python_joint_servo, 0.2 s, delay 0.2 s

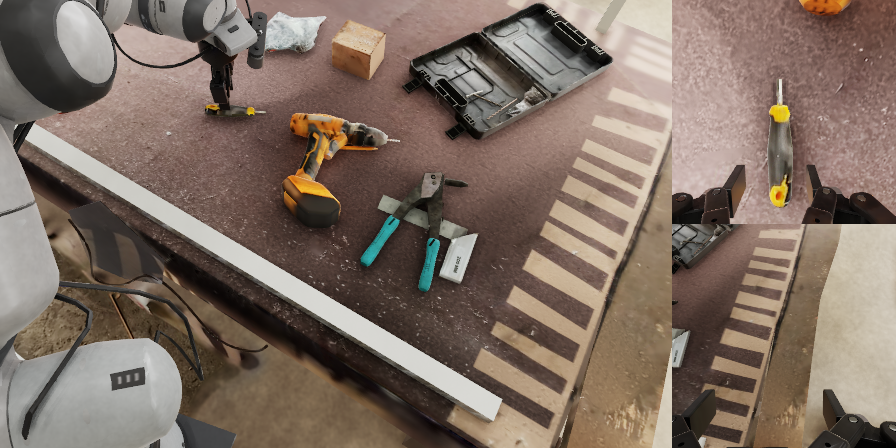R joints -14 -51 -23 -152 -4 129 -30, 345 -470 395, 49 -2 -87, -4 -100 1, 88. L joints 35 46 -28 -89 25 129 71, 686 401 58, 0 -1 -100, -95 -30 0, 55. Camera -2 0 854, 50 9 -86, 30 -95 7
right.servo_j([-0.244, -0.891, -0.394, -2.658, -0.072, 2.254, -0.521])
right.gripper.move(0.088)
left.servo_j([0.618, 0.811, -0.486, -1.552, 0.441, 2.250, 1.231])
left.gripper.move(0.055)

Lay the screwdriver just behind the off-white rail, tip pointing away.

left.servo_j([0.617, 0.809, -0.482, -1.572, 0.455, 2.276, 1.225])
